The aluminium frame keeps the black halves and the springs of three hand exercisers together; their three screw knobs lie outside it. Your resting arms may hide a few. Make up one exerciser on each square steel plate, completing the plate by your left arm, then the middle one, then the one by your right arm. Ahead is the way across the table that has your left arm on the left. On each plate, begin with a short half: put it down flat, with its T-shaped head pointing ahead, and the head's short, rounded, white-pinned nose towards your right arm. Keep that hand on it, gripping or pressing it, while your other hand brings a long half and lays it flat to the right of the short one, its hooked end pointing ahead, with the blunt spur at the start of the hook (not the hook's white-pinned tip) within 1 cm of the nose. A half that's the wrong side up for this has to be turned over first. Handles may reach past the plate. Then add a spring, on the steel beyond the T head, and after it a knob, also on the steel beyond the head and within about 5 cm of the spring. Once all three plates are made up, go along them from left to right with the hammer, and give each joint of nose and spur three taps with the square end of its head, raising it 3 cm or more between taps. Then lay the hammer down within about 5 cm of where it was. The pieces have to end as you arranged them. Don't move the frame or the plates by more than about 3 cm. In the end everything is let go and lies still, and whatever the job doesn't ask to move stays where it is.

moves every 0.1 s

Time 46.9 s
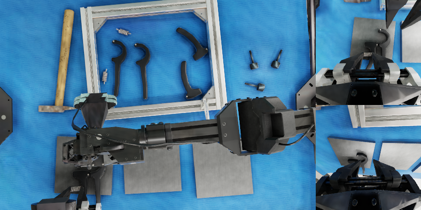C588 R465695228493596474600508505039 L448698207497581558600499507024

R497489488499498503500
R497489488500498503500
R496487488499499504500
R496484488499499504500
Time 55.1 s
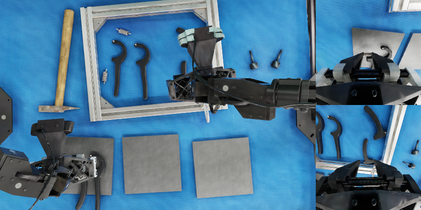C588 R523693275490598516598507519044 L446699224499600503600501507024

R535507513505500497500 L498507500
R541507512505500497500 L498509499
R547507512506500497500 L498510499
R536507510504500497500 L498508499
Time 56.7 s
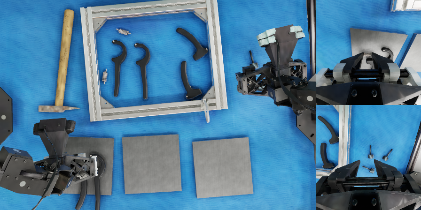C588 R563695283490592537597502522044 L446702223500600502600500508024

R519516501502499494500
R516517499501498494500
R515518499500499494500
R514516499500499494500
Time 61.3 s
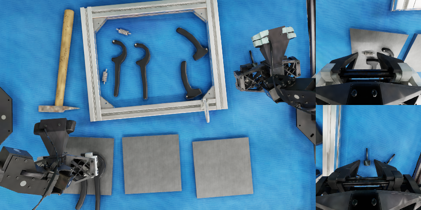C588 R565707287491592538597499525044 L446702223500600502600500507057

hold
R501501500500502500460
R501501500500502500460
R501501500500501500471
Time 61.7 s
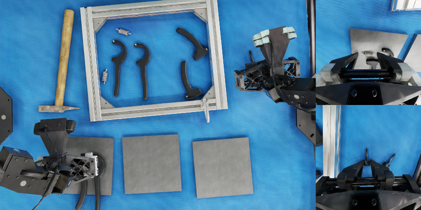C588 R564707287491592538597500523018 L446702223500600502600500507057

R500500500500500500483
R500500499500500500483
R501500500500500499483
L503491498499500499500
L506483497499500497500
L506474498499500497475
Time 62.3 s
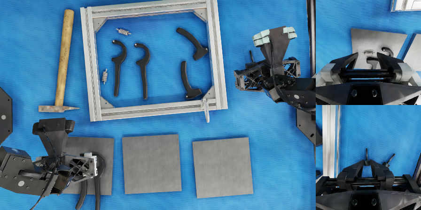C588 R565707287491592538597500523018 L446700223500600502600500507052

L506468500499500497475
R498494500500499501490 L504476513498499499486
R496487500500498502490 L503487525498499500500
R496480500 L505494535498497501500
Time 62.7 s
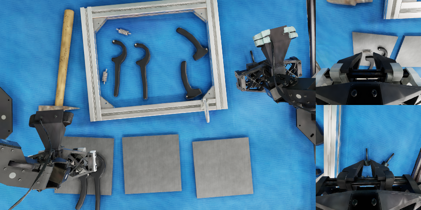C588 R565706287491592537597500524018 L447694227501600500600499507033

R496475500 L504497538498497501500
R494473501501499502490 L505498538498497501500
R488470497500497502490 L507499537
R483469493499494502490 L510499538499498501500
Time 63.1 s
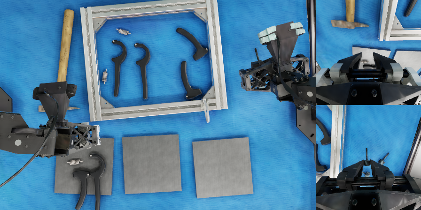C588 R565697286491592537596499526018 L449694243499600498600501509033

R480467490499493502490 L512500538498498501500
R483476492499494502490 L511500526
R478475488499493502490 L514498525
R472472484499491501490 L517498527499499500500
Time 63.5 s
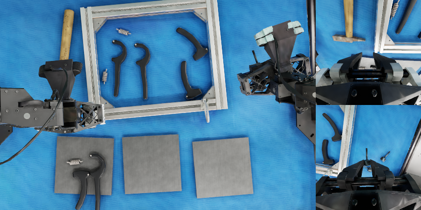C588 R561689283490593535595498532018 L452694254498600496599503510033

R467468480499488501490 L520497534
R473475485499491502490 L515497526499497500500
R472479484499491502490 L519497524
R468480480499490501490 L524496526498499500500
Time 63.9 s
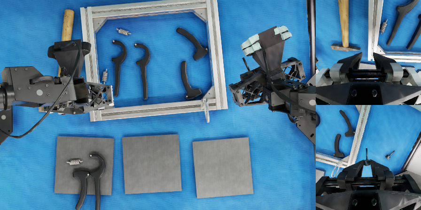C588 R554683278488594532591497542018 L457694264497600495599504512033

R463479476498488500490 L529496532
R471484482499491501490 L521496523
R471487483499491502490 L524496519499498499500
R467489481499489503490 L531495520
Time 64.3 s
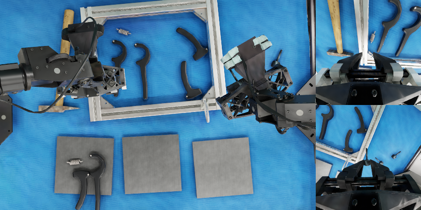C588 R547680272487595529587496549018 L463694271496600493599505513033

R462489477499487503490 L536495524498498499500
R470491483499491503490 L526495518
R470491483499491503490 L528494515
R465491481499490503490 L535493513499499499500
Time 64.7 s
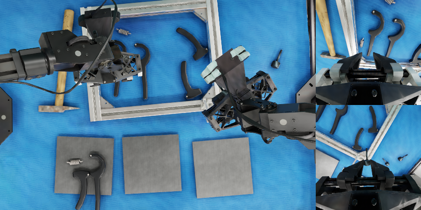C588 R537679266485595526580497559018 L474694279496599491599506515033

R460491476499488503490 L541493515
R469490482499490504490 L530492511
R469490483499490504490 L531492508499499498500
R464490482499490504490 L538491506
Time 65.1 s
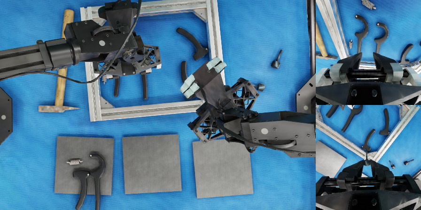C588 R528679261483596523574497567018 L484694282495599489599507516033

R459489477499488504490 L544491506499499499500
R469489482499491504490 L532491504
R469489482499491504490 L533490500499499498500
R465489482499489505490 L539489498499498498500
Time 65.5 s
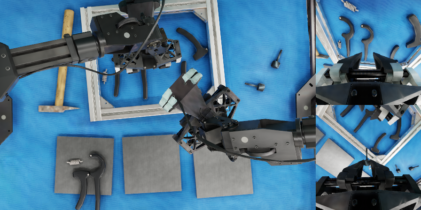C588 R520680256481596521568498574018 L494694285494599488598508517033

R459488479499487505490 L545488496
R469487483499491505490 L532488495
R467486483499491505490 L533487492499500498500
R461486481499489505490 L539487492499499498500
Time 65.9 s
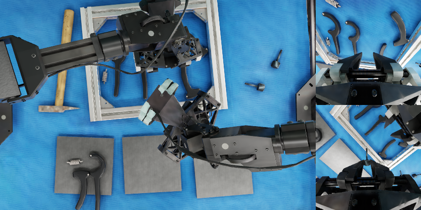C588 R510680252478596518559499581018 L505694285494599486598509518033

R458485479499488505490 L542487491498499498500
R457485478499488506490 L536487489
R455484477499487506490 L530487490499500498500
R457483479499487506490 L526486491
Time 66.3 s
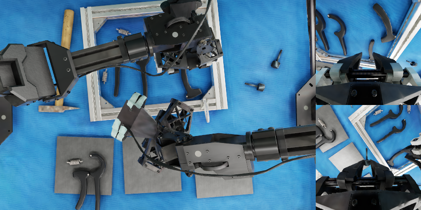C588 R496680246475596513546500589018 L517694284493598483597511520033

R456482479499487506490 L518488492500500497500
R455481480499487507490 L512489493500499497500
R457481480499488507490 L509489494500500497500
R456480481499488507490 L505498493500500498500
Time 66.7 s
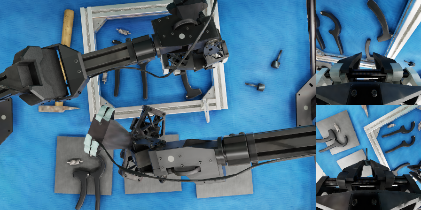C588 R483680241472595509534501594018 L520696283492598483597511520033

R454480480500487507490 L502506492500500500500
R456480481500488507490 L500510491
R457483482499488508490 L500504492
R456487482499488508490 L503496493
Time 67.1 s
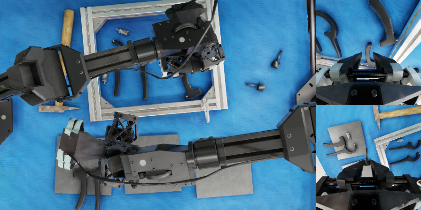C588 R470681237469595505520501598018 L519702282490598482597513521033

R455490483500488508490 L504487494
R456492485500488509490 L504486495
R458495486500488509490 L504486495
R460496487499489509490 L505485495
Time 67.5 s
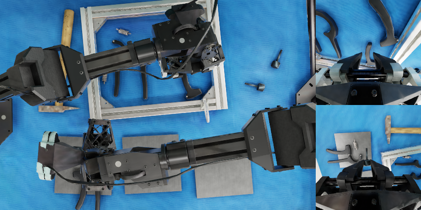C588 R457688233466594502506501600018 L519702282490598482597514521033

R464498489499489509490 L505485496
R468497491500490509490 L504487498
R474490494500493509490 L503489500
R481484497499496508490 L502493501
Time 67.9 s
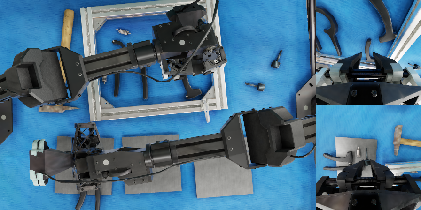C588 R450697230464593498496500600018 L520700281492598482597512520033

R485482498499497507490 L501496501
R488483498499498506490 L501498500
R491484498499499506490 L501498501
R492484499499500505490
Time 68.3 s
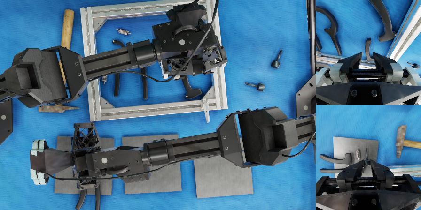C588 R449700230464593498494500600018 L520699281492598483597512520033

R492483499499500505490
R494484499499499504490
R493482499499499505490
R493483499499500505490
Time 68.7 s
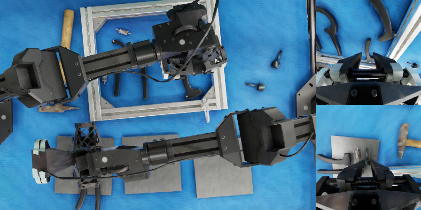C588 R450703230464593498494500600018 L520699281492598483597511520033

R493485500499500504490
R493483499499499504490
R493479499499499505490
R492478499500500505490
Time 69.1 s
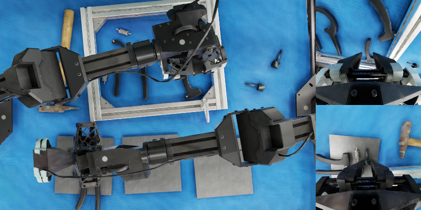C588 R450704230465594498494500600018 L520699281492598483597511520033

R492478499500500505490
R493478499499500505490
R493478498499500505490
R493478499499499505490
R494480499500500504490
R495481499500500504490
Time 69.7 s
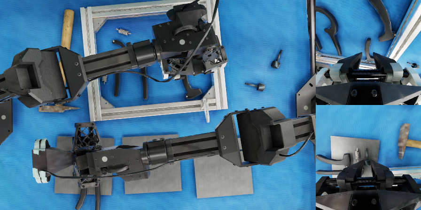C588 R449703230463593497494500600018 L520699281492598483597511520033

R496484499499500503490
R497490499
R499497500
hold
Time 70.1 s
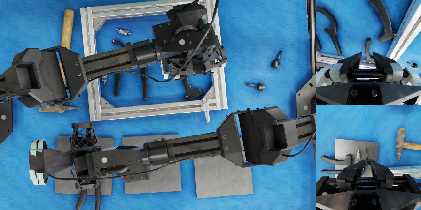C588 R448699230461592497494501600018 L520699281492598483597511520033

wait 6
R501512500
R502521500500500499490
R504525501
R504519501
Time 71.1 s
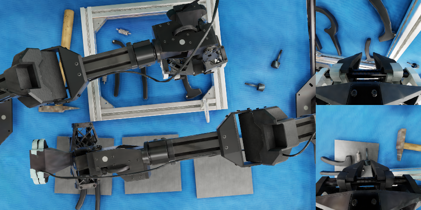C588 R447701230460591496494501600018 L520699281492598483597511520033

R503513501501500498490
R503513500
R503513500
R503513499500500498517
R503513500500500498517
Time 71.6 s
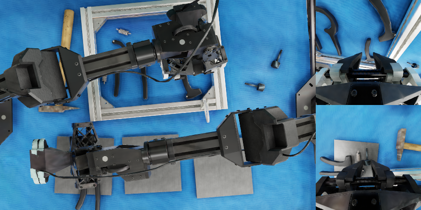C588 R447701230460591496494501600026 L520699281492598483597511520033

R503513499500500498513
R503513500
R504513500
R504512500
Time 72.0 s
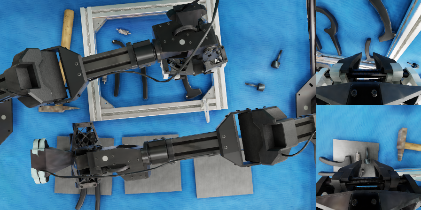C588 R448702230460592496494501600033 L520699281492598483597511520033

R503508499
R501505500 L499506498
R501503500 L499509497
L498512497
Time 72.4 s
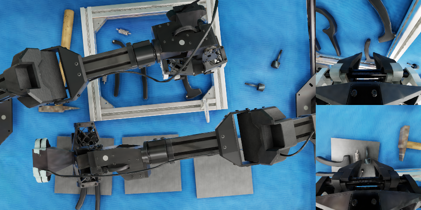C588 R448704230461592497494501600033 L520700281493598483597511521033

L497512496
L497511495
L497510495
L497510495
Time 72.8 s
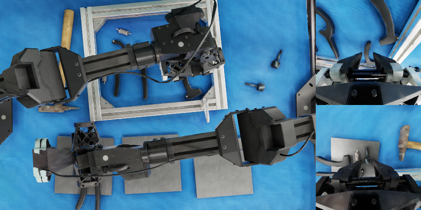C588 R448704230461592497494501600033 L520704281493598483597511521033

L497509494
L498507495
L498504496
L498503497
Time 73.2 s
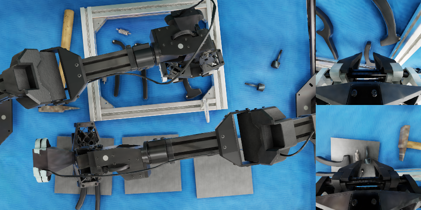C588 R448704230461592497494501600033 L520705280493598483597511521033

L498502497
L498502497
L498503497
L498502497
L499502498
hold
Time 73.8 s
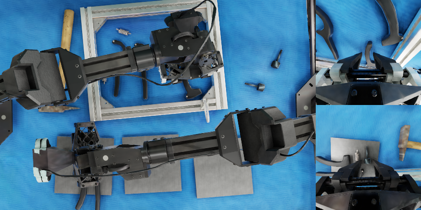C588 R448704230461592497494501600033 L519706279492598483597512521033

hold
hold
L500500500499500500467
L500500500499500500467
